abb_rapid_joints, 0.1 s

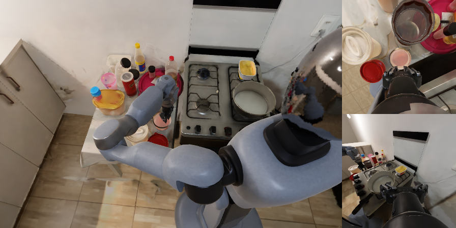R joints -142 47 111 122 54 -32 -49, 303 -458 383, 75 31 -59, 39 -92 1, 102. L joints 8 -47 51 -90 -158 2 -78, 458 166 85, 0 0 -100, 61 -79 0, 28. Camera -106 342 1113, 49 -18 -85, -33 -94 0
T_ROB_R: MoveAbsJ [-142.2,47.1,110.7,121.7,53.5,-31.7,-49.0], vmax, fine, tool0;
T_ROB_R: g_MoveTo 101.8;
T_ROB_L: MoveAbsJ [8.4,-47.0,50.7,-89.7,-157.6,1.9,-78.4], vmax, fine, tool0;
T_ROB_L: g_MoveTo 27.5;

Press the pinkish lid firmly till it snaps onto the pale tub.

T_ROB_L: MoveAbsJ [7.8,-47.4,50.5,-86.7,-157.9,4.2,-78.0], vmax, fine, tool0;
T_ROB_L: g_MoveTo 28.4;
